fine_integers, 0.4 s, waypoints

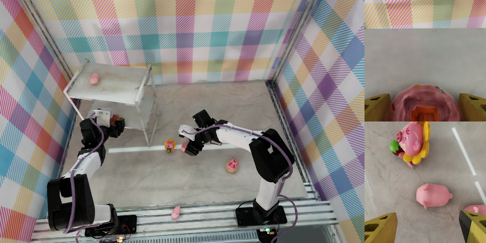R 323 -33 64, 18 50 -85, 94 -35 -1, 61. L 412 300 181, 91 -22 -34, -23 -97 1, 62. Camera -161 28 977, 56 -3 -83, -6 -100 0
32301,-3250,6427,-22592,-15622,-6342,6106,41209,30018,18070,24468,-2849,17144,6217

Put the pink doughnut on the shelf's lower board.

33536,-1854,4541,-23777,-16186,-4549,6050,47010,28985,18418,24419,-2698,17398,5152
